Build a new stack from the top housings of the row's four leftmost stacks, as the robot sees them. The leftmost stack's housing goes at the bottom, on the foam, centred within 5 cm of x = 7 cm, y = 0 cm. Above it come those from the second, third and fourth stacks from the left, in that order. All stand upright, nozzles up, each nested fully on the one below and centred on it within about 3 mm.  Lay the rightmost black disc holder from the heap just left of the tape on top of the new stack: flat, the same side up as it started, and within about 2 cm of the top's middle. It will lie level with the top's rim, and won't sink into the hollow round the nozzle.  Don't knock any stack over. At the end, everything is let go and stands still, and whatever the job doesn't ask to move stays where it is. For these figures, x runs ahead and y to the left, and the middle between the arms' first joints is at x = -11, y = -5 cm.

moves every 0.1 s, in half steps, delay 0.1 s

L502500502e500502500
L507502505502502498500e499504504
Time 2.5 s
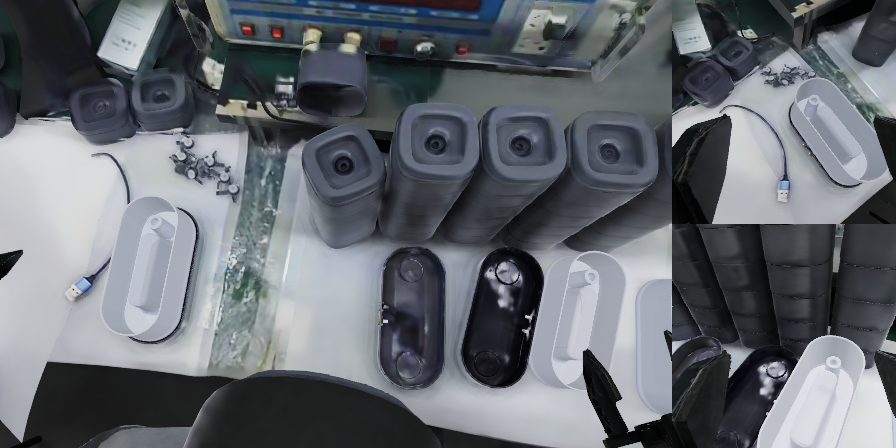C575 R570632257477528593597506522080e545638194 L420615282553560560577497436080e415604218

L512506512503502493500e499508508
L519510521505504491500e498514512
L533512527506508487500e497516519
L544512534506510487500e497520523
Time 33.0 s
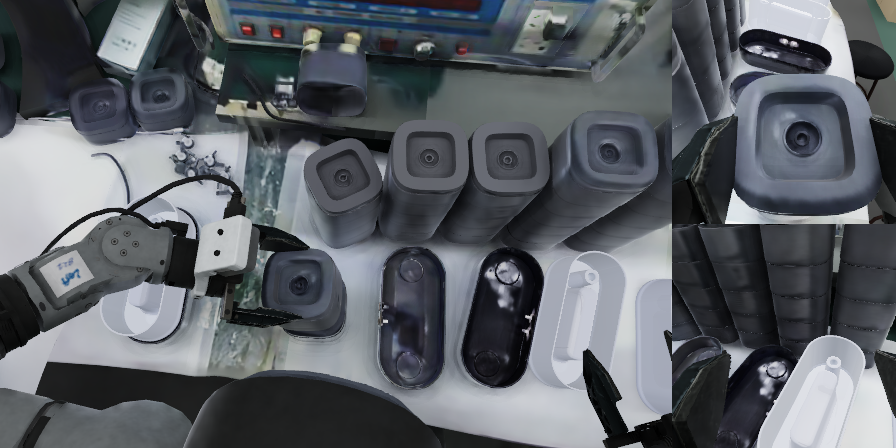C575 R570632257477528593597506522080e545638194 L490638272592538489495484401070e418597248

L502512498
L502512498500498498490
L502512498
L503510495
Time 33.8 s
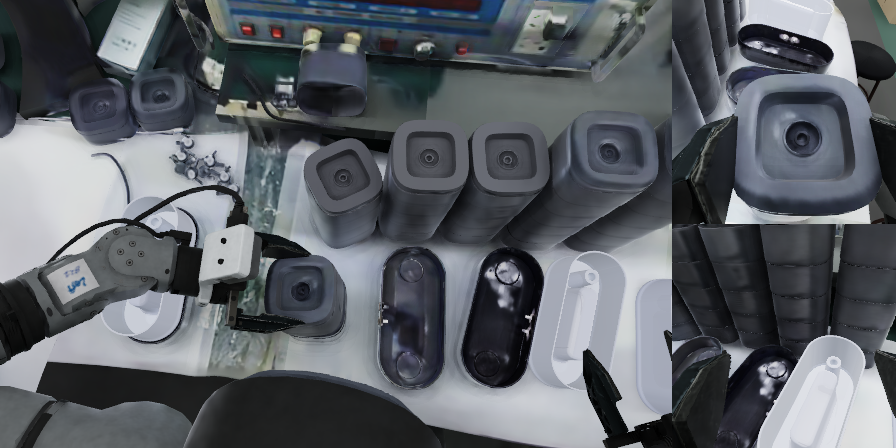C575 R570632257477528593597506522080e545638194 L490642270592538490496484401070e418599249

L509504491
L507506491505502507490
L507508493510502511490
L507510491514502514490
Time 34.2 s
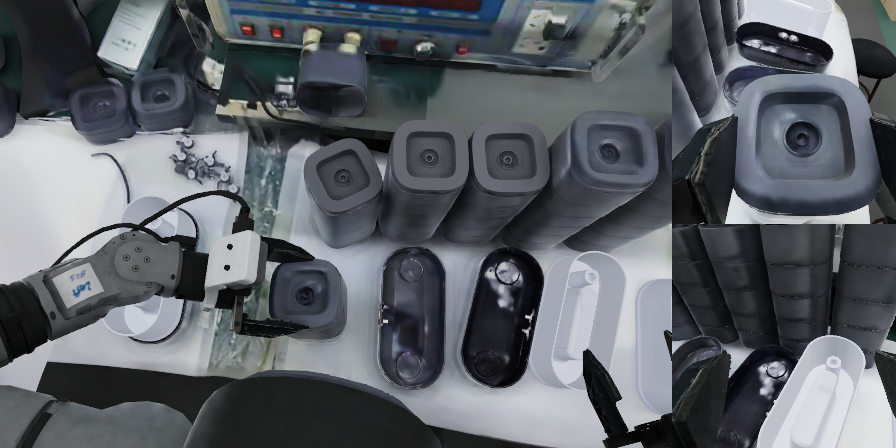C575 R570632257477528593597506522080e545638194 L491643269591540491497485401070e418599249

L507508495514502512490
L507508495514502512490
L507508495516502514490
L507510495516500514490
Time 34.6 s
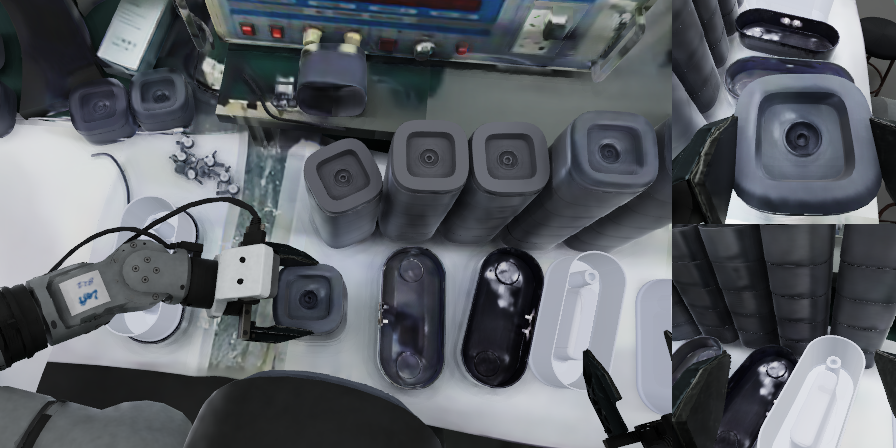C575 R570632257477528593597506522080e545638194 L493644269588547494497493400070e418598249

L503512495510500511490
L500500500500500500490
L500500500500500500490
hold
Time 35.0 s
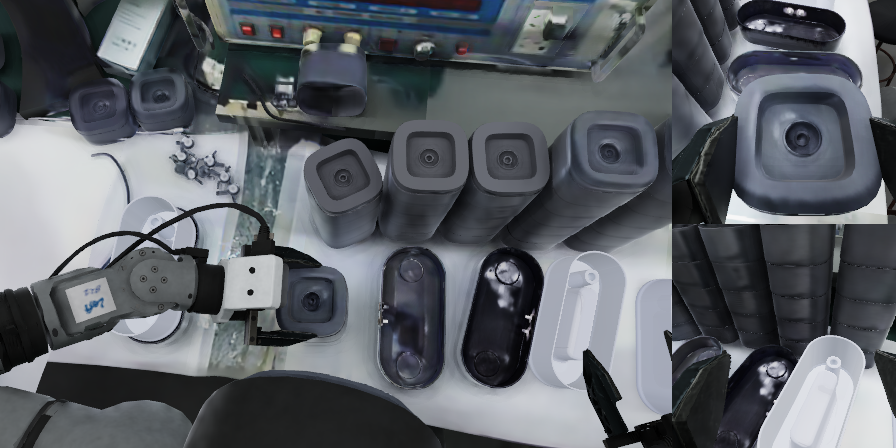C575 R570632257477528593597506522080e545638194 L493645268586550496497498400070e418598249

hold
hold
L502500498500500500514
L500500498500500500511
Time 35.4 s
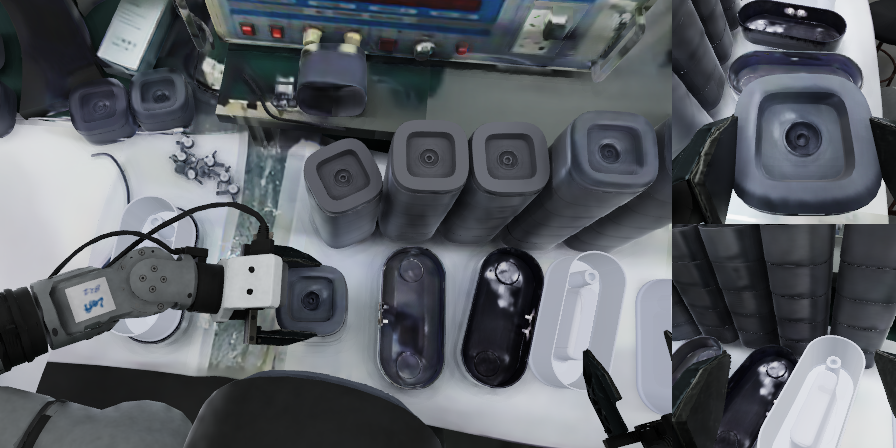C575 R570632257477528593597506522080e545638194 L493645268586550496497498400071e418598249

L500500498500500500508
hold
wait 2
L502478500
L502456500
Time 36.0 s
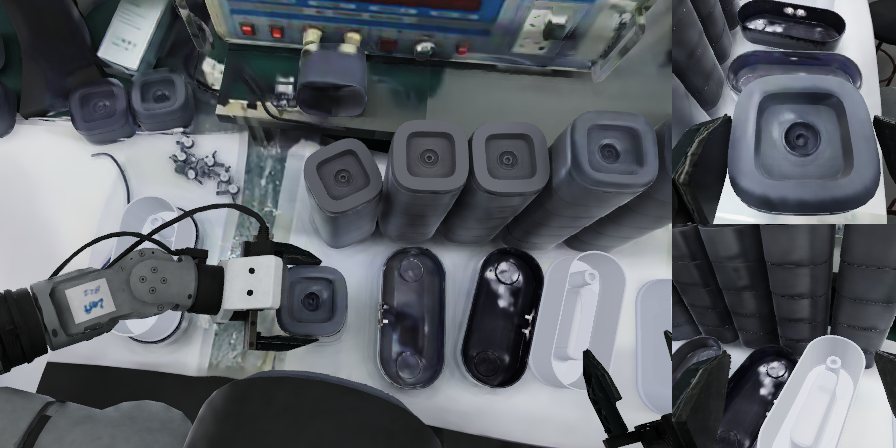C575 R570632257477528593597506522080e545638194 L493645268586551497497498400079e418597249

L520422499499502496500
L536404497497504490500
L550388494496506486500
L554382496494504487500
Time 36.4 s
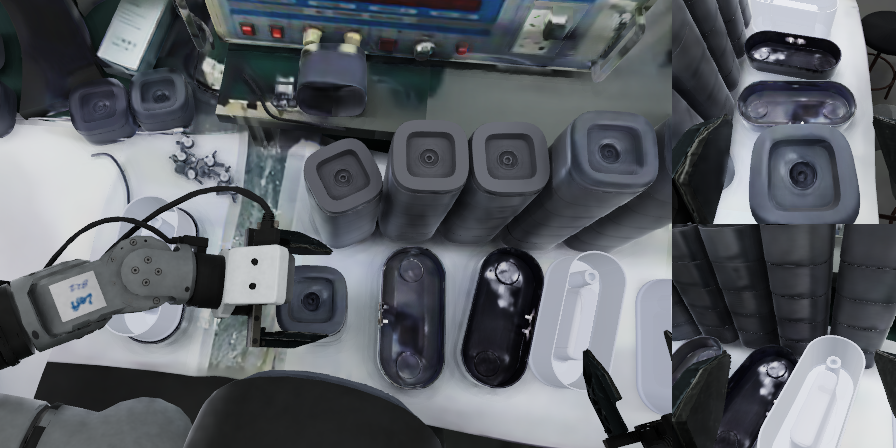C575 R570632257477528593597506522080e545638194 L497631269588548497495501400079e419593249

L565382500494504487500
L570390507492504487500
L582414532491500493500
L593436553491496497500
